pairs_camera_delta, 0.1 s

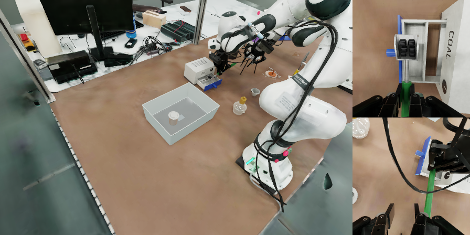R 420 -329 1129, -45 57 69, -73 -68 8, 37. L 271 -281 1176, 4 61 79, -59 -62 51, 16. Camera 788, 7 -65 -76

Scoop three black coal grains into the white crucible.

R: position x=+0 y=+0 z=+0 grip=+1 | L: position x=+4 y=-9 z=-8 rotation rx=+0.8 ry=+0.7 rz=-0.4 grip=-16
